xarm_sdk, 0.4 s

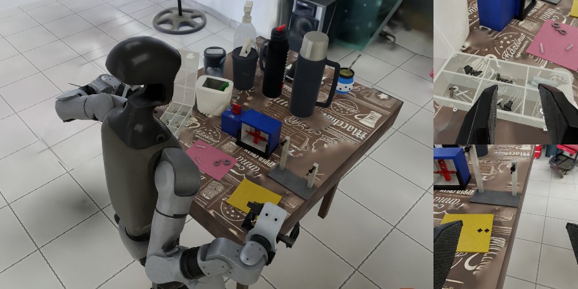R 162 -283 155, 90 35 -27, 35 -93 -6, 82. L 176 289 93, 61 -68 -40, -73 -68 7, 33. Camera -240 -574 864, 43 56 -71, 79 -61 0
right.set_servo_cartesian([161.8, -282.5, 155.3, -166.8, -74.1, 7.8])
right.set_gripper_position(850)
left.set_servo_cartesian([176.1, 289.1, 93.2, 170.3, -65.9, -37.7])
left.set_gripper_position(342)

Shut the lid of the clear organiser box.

right.set_servo_cartesian([161.7, -282.5, 155.5, -167.0, -74.1, 8.0])
left.set_servo_cartesian([194.2, 308.7, 106.1, 162.2, -67.9, -26.2])
left.set_gripper_position(365)
